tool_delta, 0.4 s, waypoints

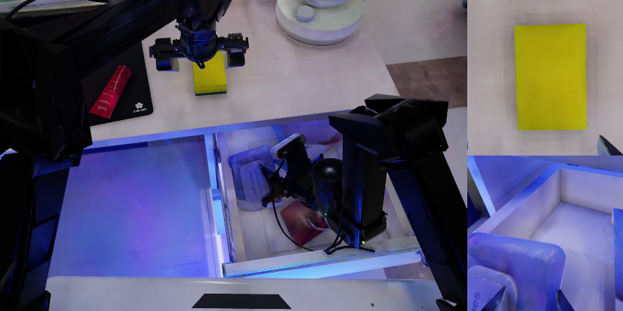R 77 708 386, -61 39 69, 77 9 63, 32. L -62 535 508, -5 94 35, 100 1 10, 87. Camera 616, 0 87 50, 100 0 0

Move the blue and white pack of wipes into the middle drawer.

R508511508489497509471 L500500500500500500501
